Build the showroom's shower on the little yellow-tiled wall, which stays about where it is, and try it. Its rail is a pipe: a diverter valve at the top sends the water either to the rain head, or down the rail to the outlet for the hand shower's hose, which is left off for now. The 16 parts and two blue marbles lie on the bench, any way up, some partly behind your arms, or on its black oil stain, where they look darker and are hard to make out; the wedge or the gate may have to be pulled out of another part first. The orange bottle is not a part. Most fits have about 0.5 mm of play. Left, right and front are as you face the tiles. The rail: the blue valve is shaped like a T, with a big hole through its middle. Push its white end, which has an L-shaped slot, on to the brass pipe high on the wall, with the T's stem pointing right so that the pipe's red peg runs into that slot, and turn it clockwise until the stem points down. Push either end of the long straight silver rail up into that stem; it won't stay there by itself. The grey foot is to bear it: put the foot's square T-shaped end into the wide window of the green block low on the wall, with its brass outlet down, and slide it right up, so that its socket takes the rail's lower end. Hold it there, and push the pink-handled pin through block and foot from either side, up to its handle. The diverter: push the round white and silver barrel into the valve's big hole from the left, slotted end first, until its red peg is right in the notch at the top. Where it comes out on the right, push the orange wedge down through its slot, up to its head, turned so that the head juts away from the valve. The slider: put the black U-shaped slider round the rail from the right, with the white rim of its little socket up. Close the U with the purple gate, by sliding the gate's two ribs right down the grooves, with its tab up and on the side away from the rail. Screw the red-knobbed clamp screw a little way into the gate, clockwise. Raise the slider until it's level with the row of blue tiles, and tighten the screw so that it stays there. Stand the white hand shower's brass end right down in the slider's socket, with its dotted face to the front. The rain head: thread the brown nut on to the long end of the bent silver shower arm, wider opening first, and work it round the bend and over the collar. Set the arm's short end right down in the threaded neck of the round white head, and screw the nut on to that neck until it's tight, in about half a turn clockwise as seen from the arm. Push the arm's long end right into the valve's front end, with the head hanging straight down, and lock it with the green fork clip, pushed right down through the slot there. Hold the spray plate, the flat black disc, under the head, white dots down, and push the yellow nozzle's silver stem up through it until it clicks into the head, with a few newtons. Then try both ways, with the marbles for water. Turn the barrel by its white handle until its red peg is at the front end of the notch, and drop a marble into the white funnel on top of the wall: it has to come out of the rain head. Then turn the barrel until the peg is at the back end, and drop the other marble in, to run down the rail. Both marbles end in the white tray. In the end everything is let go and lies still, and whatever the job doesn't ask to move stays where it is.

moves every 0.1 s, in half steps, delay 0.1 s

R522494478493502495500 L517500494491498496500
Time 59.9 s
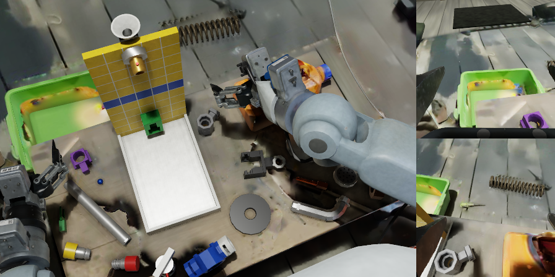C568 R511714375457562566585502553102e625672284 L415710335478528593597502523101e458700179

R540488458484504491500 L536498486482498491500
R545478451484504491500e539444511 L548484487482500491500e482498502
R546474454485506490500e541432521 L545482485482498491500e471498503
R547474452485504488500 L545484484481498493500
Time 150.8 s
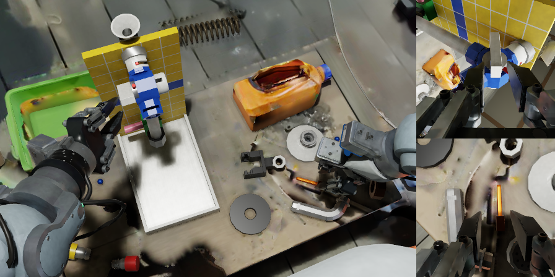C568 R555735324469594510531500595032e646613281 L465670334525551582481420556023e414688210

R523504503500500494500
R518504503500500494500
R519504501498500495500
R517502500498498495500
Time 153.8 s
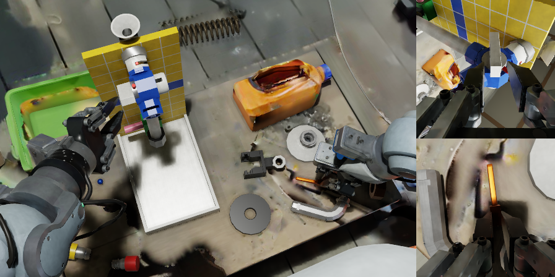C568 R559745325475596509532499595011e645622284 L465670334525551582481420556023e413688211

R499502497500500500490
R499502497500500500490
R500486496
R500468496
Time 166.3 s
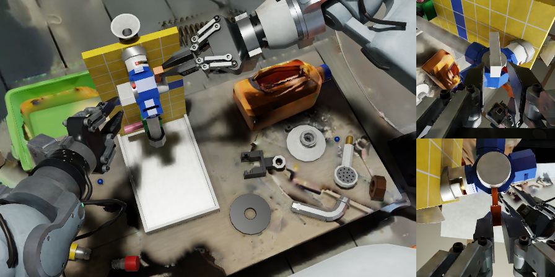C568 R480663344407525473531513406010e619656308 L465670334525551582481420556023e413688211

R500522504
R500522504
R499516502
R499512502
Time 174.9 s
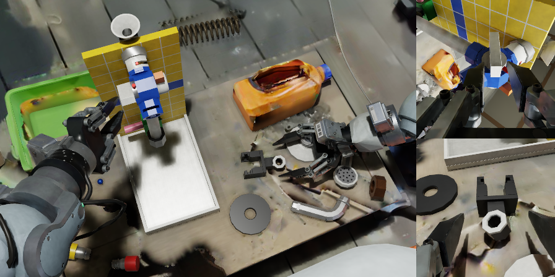C568 R534739336415551489487500599069e640644288 L465670334525551582481420556024e413688211

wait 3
R486506499
R470516499
R464518494
R470518494499498502500
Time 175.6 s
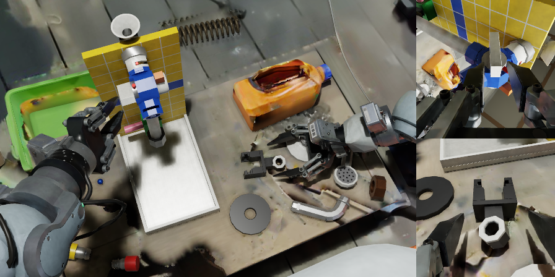C568 R530740336415551489488500599069e639646288 L465670334525551582481420556024e413688211

R477516497
R482514497
R489510500
R494508500
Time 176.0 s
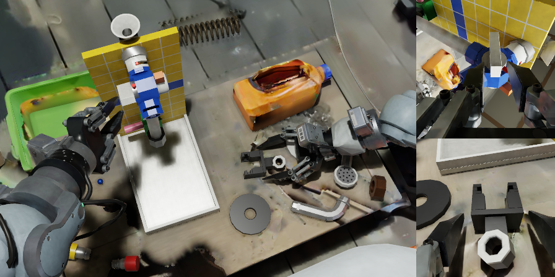C568 R526743336414550489487500599069e637650289 L465670334525551582481420556024e413688211

R497506501500500500460
R500504500500500500460
R500504500500500500460
R501504498500500500460
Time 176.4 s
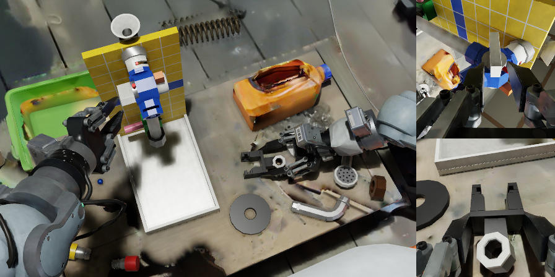C568 R525743336414550489487500599050e636651289 L465670334525551582481420556024e413688211

R501504498500500500460
R501504498501500498460
R501486498
R501470498
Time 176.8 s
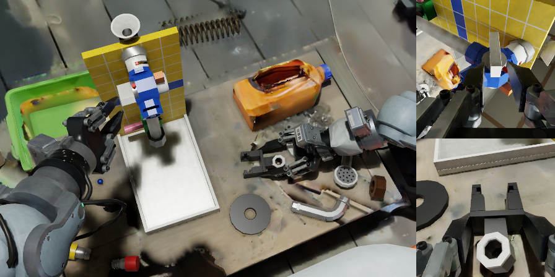C568 R525743336414551489487500599050e636650289 L465670334525551582481420556024e413688211

R498462499
R496462500
R497470501
R497478501
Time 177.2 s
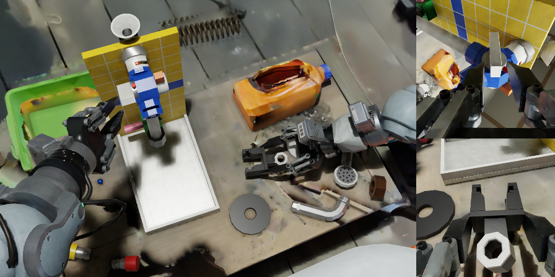C568 R525737335415551489487501599050e638646289 L465670334525551582481420556024e413688211

R497490501
R497496501
hold
hold
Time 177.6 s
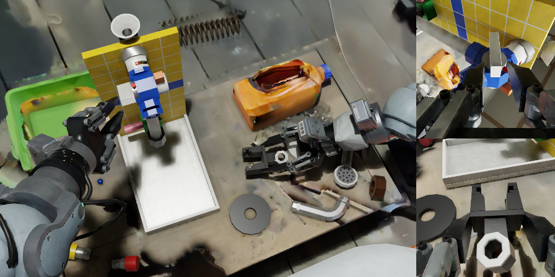C568 R525735335415551489487500599050e639645289 L465670334525551582481420556024e413688211

hold
R471472491499494502490
R444446480499488504490
R420434490501486507490
R419442504500486504490
R427456522501488503490
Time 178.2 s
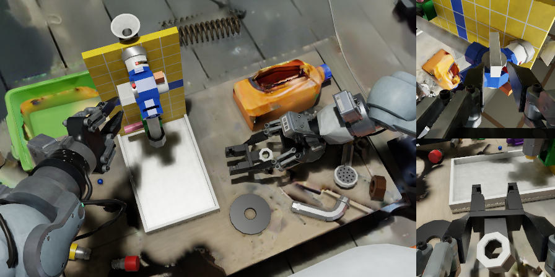C568 R515727333415550482480502598050e636647291 L465670334525551582481420556024e413688211

R434464536504492501490
R450478538502496501490
R450482540502496501490
R449486542503494499490
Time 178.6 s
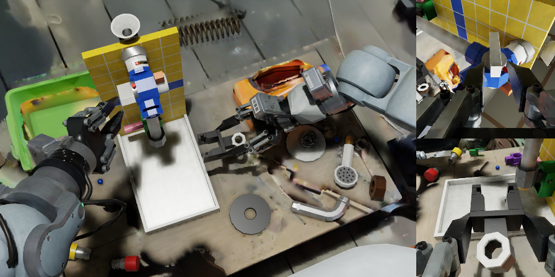C568 R502720338416549477474501597050e629655297 L465670334525551582481420556024e413688211

R450486540
R473494526
R478500517500498500490
R475502514
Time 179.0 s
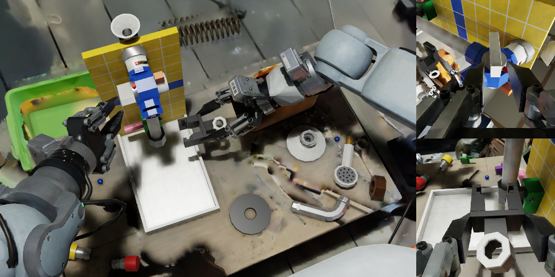C568 R494717345416549475472499596050e621660303 L465670334525551582481420556024e413688211

R470500516501498498490
R480502513
R483500510500498500490
R488502508
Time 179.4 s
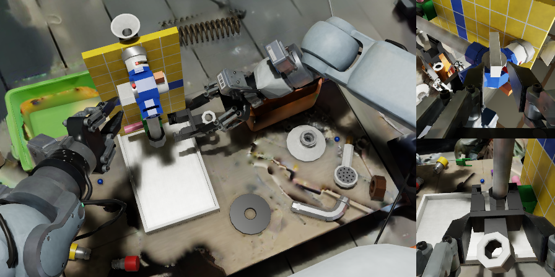C568 R488717347417550474470499595050e616662306 L465670334525551582481420556024e413688211

R489504506
R489504506501498498490
R488506504
R487504506
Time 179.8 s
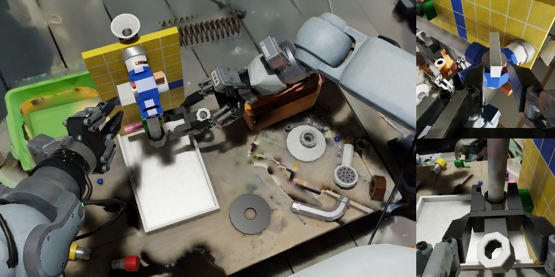C568 R486717349417550474469499595050e614663308 L465670334525551582481420556024e413688211

R493506501
R497504501
R500504500
R500504500
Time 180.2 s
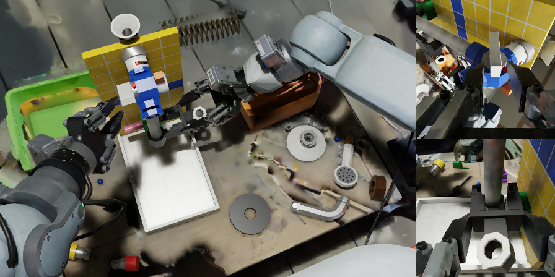C568 R484717349417550473469499595050e612663309 L465670334525551582481420556024e413688211

R501504498
R501504498
R502504501
R502504501
R501504498
R501504498
R501504498
R501504498
R501504498
R497506497498498499490
R493504495496498499490
R493502497
R494500500
R494500500
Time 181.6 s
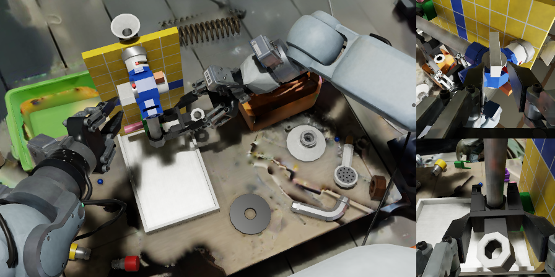C568 R483717348418550472468501595050e611664309 L465670334525551582481420556024e413688211

R494500498
R486500497
R477500493
R472498489
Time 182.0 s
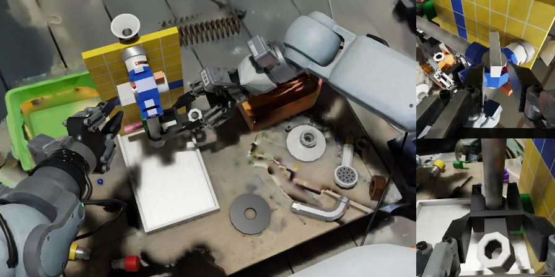C568 R481718348418550472468501595050e610664310 L465670334525551582481420556024e413688211

R478498491
R481498493
R483498493
R483498493
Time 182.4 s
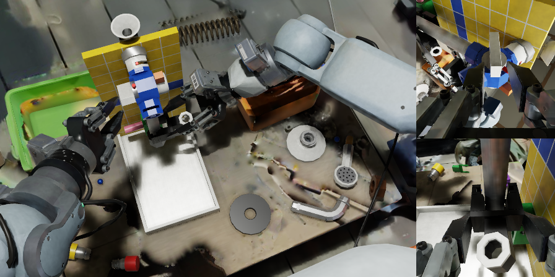C568 R477718347418550472468501595050e608665310 L465670334525551582481420556024e413688211

R485498494
R487498495
R491498496
R494498498
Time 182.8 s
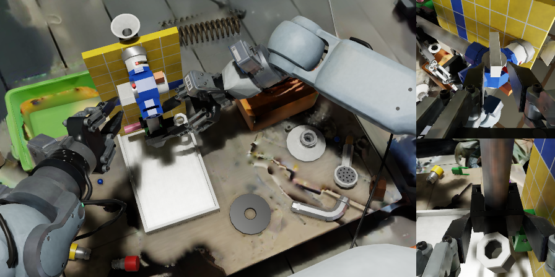C568 R475717346418550472468501595050e607666311 L465670334525551582481420556024e413688211

hold
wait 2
R498506499
R498512499501500498490
R500512500
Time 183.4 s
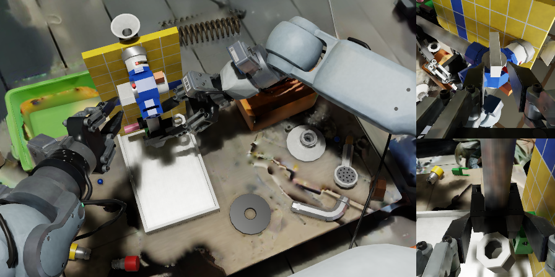C568 R474718346418550472468501595050e606666311 L465670334525551582481420556024e413688211

R500510500
R500510500
R500508500
R502506501
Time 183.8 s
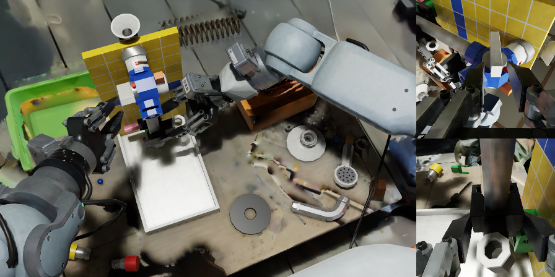C568 R474719346419551472468501595050e606667311 L465670334525551582481420556024e413688210

R502504501
R500504500
R500504500
R502504501
R502504501
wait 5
L481518494496506516500
L461538489491512529500
L456552491489514532510
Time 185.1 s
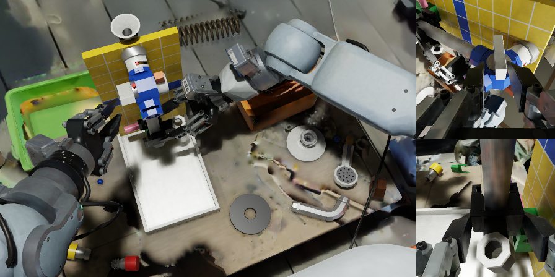C568 R474719346418551472468501595050e606667311 L463672333524555580488420558024e411686210

L464556494488514530510
L469560496488514530507e457456500
L472558500487516532500e457454506
L475562499487518532500
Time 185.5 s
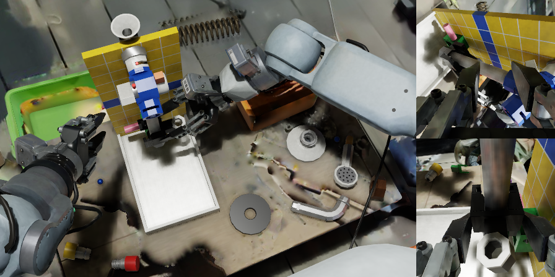C568 R474719346418551472468501595050e606667311 L456683332519566573513424564033e403678208

L478562500488516530500
L477564497488516530500
L479562498488518530500e479472520
L477564497486518531500e478470522
